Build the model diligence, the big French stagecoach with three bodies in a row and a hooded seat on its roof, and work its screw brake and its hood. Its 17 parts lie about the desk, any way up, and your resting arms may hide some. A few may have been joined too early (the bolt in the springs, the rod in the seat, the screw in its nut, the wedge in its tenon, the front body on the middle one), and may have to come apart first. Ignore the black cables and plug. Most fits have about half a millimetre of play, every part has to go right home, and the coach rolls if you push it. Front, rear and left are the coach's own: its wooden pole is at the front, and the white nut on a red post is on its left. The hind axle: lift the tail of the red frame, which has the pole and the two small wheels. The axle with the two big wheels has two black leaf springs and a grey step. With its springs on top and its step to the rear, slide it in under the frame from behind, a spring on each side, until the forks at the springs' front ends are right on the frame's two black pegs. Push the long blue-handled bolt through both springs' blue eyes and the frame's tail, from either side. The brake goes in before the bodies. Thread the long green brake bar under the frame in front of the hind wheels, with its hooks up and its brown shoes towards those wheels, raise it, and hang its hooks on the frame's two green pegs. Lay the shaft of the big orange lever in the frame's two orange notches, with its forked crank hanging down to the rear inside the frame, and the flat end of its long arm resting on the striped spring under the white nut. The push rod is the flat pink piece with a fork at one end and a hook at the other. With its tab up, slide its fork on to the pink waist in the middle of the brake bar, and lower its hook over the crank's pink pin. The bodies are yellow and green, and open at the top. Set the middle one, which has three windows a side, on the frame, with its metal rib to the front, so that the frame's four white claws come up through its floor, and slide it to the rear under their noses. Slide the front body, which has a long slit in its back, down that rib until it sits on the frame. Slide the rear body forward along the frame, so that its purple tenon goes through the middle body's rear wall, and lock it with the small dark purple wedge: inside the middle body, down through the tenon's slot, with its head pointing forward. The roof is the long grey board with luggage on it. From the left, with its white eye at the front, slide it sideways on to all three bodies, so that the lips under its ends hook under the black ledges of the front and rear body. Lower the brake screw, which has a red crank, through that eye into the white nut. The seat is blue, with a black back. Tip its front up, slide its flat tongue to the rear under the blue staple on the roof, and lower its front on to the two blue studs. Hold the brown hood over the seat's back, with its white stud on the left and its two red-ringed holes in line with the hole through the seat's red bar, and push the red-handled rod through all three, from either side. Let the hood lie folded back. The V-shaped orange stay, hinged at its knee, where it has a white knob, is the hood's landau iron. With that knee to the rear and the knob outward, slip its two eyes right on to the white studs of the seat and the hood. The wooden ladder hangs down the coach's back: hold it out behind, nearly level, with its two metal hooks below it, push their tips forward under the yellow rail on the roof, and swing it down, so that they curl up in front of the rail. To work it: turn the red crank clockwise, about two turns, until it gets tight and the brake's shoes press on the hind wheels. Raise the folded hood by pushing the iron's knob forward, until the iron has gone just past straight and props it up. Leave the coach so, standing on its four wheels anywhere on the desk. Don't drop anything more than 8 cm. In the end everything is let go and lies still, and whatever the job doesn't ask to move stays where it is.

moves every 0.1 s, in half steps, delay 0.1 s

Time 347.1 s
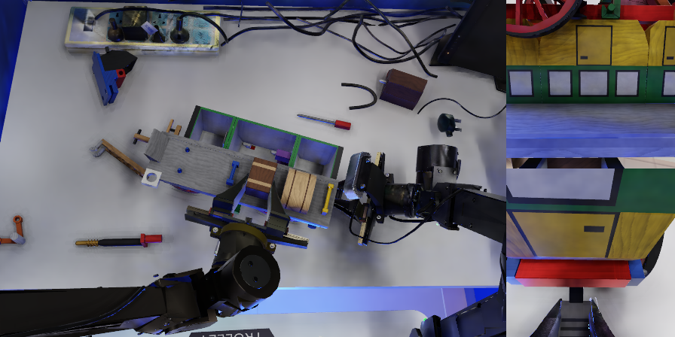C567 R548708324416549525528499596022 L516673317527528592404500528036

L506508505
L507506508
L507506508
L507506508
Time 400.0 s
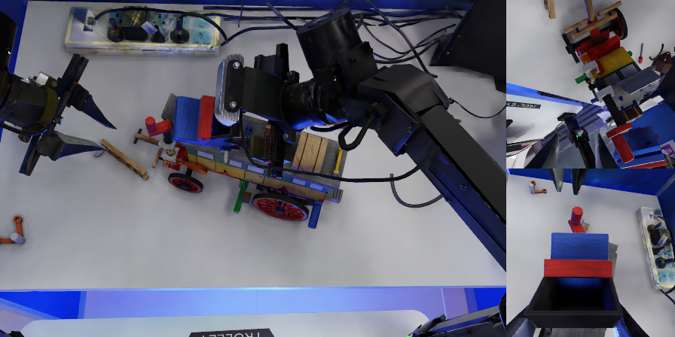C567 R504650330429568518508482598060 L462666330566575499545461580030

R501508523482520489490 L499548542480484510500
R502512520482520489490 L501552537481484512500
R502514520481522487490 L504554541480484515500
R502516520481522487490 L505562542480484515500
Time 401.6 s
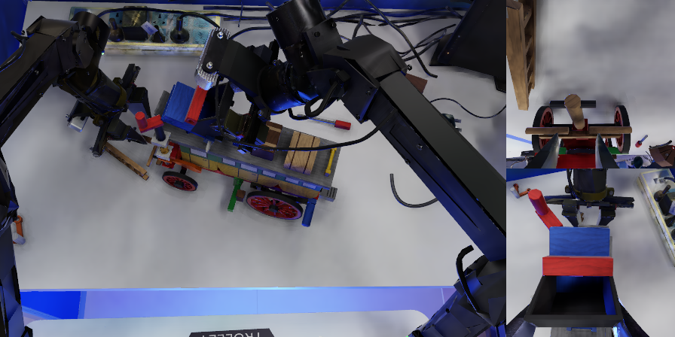C567 R501657337434574516525501597060 L470703348548587485531499595030

R523534501497506482490 L504518499
R521530500497506484490 L506518498
R502504499 L506516498
R496490501 L505516496
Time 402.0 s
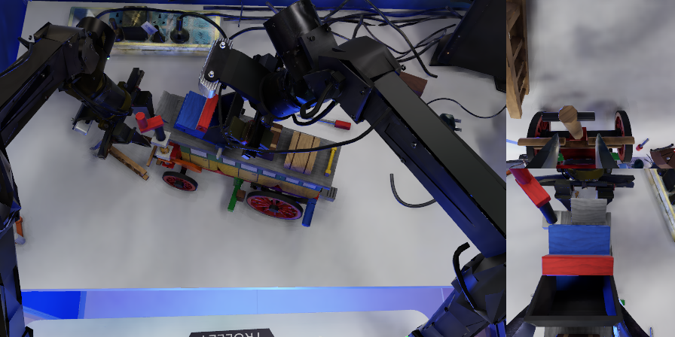C567 R505663337442580516528501596060 L471705348548587486530499595030

R496490501 L505518496
R496492501 L503516497
R496492501 L502510499
R496492501 L502504499
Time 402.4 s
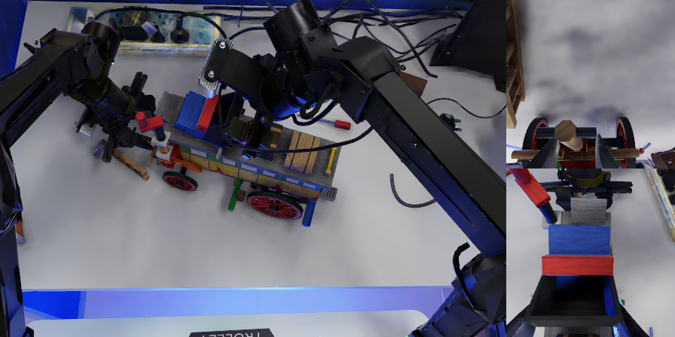C567 R505663337442580516528501596060 L472707348547587486530499595030

R496492501
R496492501
R496494501
R496494499
R497494499
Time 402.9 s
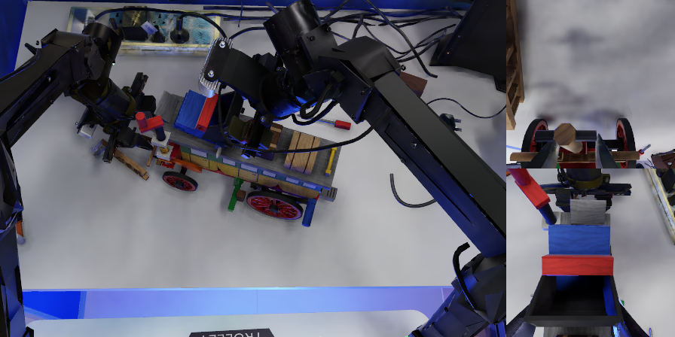C567 R504662337442580517528500596060 L472708348547587486530500595030

R497496499
hold
hold
hold
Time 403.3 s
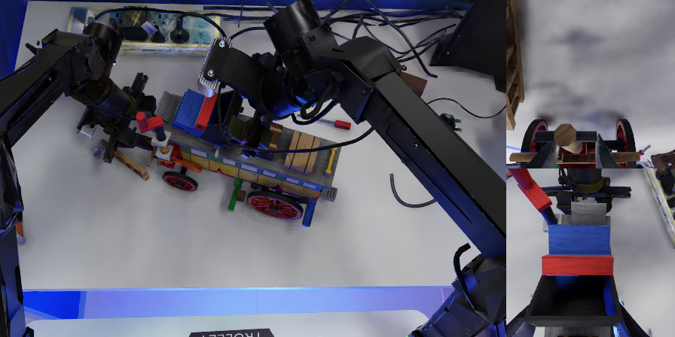C567 R504662337442579517528500596060 L472708348547587486530500596030

L499500498500500500470
L499500498500500500470
L499500498500500500484
L500500500500500500491
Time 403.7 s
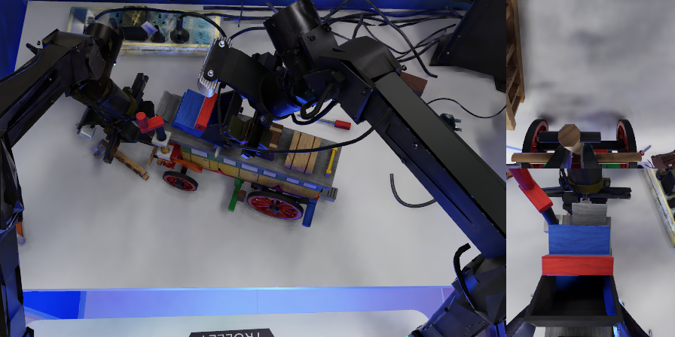C567 R504662337441579517528501596060 L472708348547587485530500595009

L500500500500500500491
L500500500500500500491
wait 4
R496502501497500490490
R490502503494502481490
R490510503492504473490
R504518499491504478490
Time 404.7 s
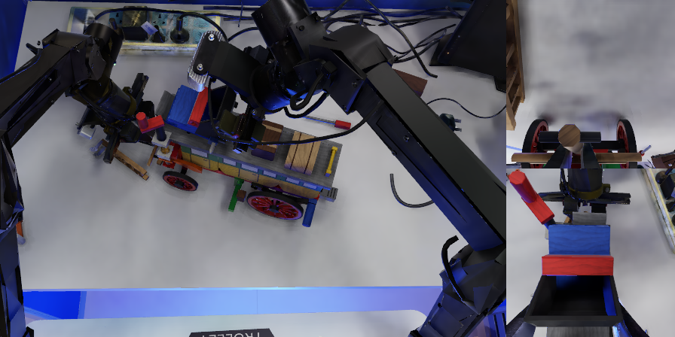C567 R501660338447583515527500596060 L472708348547587485530500595009

R512518498494504487490
R513512500498504492490
R508510504
R507510502
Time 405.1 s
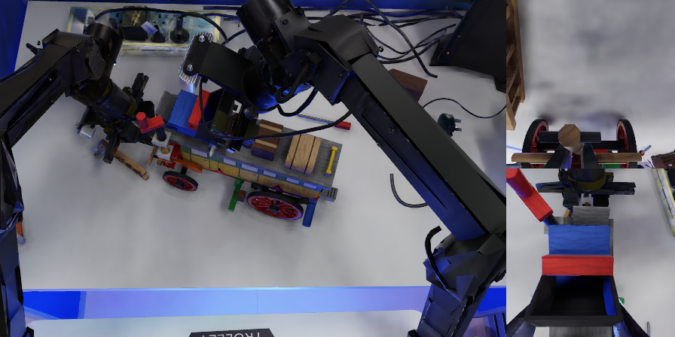C567 R501661338450585514528501596060 L472708348547587485530500595009

R507510502
R506508500
R504508501
R502506499
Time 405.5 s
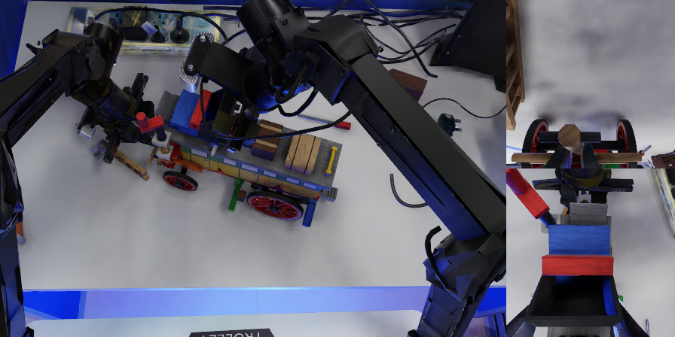C567 R502661338451586515529500596060 L472708348547587485530500595009

R502504499
hold
hold
hold
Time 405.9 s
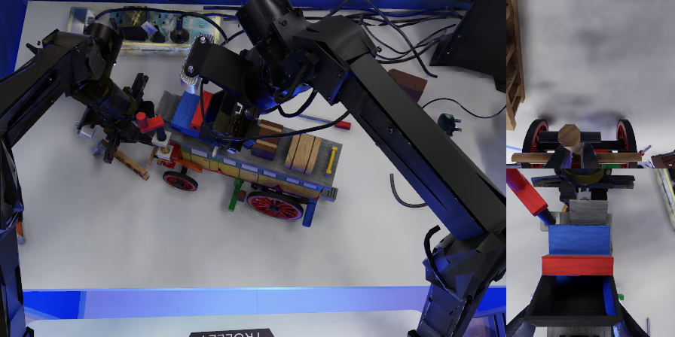C567 R502662338452586514529501596060 L472708348547587485530500595010

hold
R500502500
R502506499
R503508501
R501506502
R501504502
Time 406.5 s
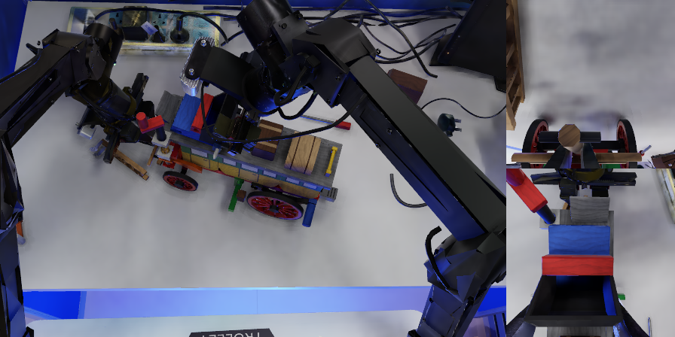C567 R502663337452586514529501596060 L472708348547587485530500595010

R501504502
R499504503
R498504501
R501504502
R501504502
R504504499
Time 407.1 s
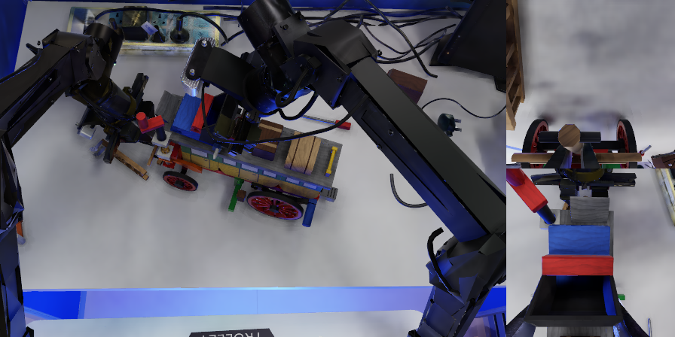C567 R502663337451586514529501596060 L472708348547587485530500595010

R508504500
R510504499499500496490
R513504496
R517504495
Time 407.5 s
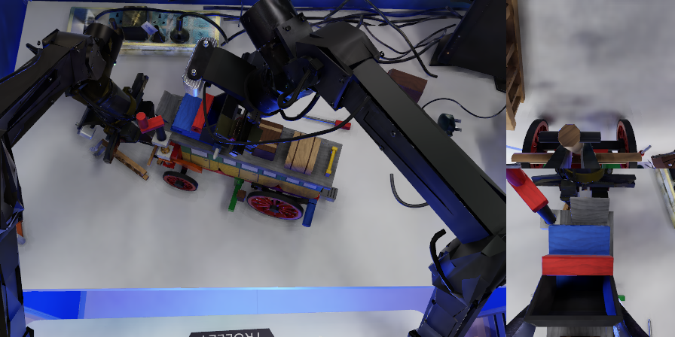C567 R502663337451586514529501596060 L472708348547587485530500595010

R521504493
R519504494498502494490
R517504495498502492490
R513504496498502494490
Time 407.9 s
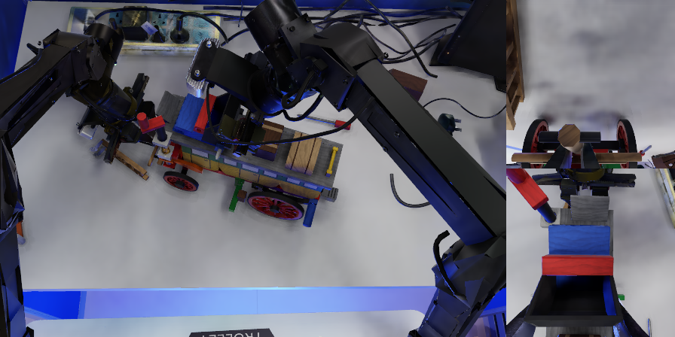C567 R503663337450586514529501596060 L472708347547587485530500595010

R513504496498502494490
R513504496498500494490
R513504494498500494490
R513504494498502494490
R509504495
R505504496
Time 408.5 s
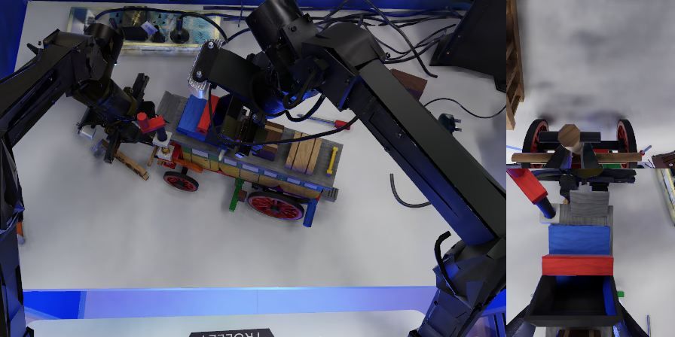C567 R505663337452586514529500596060 L472708347547587485530500595010

hold
hold
R503502497497500497490
R505504496496502493490
R502502499498502494490
